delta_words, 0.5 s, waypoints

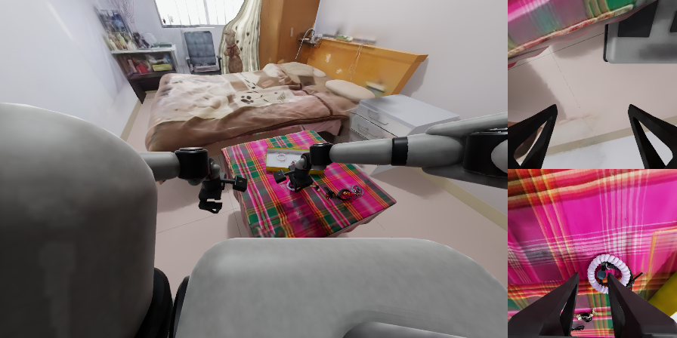R 192 517 370, 0 100 -2, -20 2 98, 37. L -125 454 266, 1 100 -4, 2 -4 -100, 89. Base. Camera 535, 1 73 68, 100 -1 0

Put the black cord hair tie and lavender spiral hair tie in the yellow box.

R left 3 down 8 away 3 tipaway 1 close 37 L right 0 close 1 B500500500
